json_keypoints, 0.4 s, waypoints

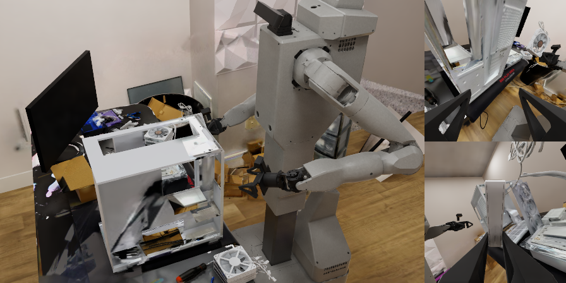R 311 -248 220, 60 70 40, 79 -43 -44, 25. L 302 206 269, 64 -69 -33, -69 -71 14, 89. Camera 883 1440 1378, -28 -78 -56, -94 34 0
{"right": {"points": [238.9, -331.7, 172.1, 292.9, -238.5, 229.6, 328.6, -257.7, 209.6]}, "left": {"points": [225.1, 288.3, 309.2, 264.7, 166.8, 277.1, 340.0, 244.3, 261.8]}}

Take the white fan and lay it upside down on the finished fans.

{"right": {"points": [266.9, -251.5, 217.3, 286.4, -135.5, 243.1, 305.7, -139.7, 239.9]}, "left": {"points": [250.8, 266.6, 308.5, 238.6, 135.7, 298.2, 341.0, 172.4, 288.9]}}
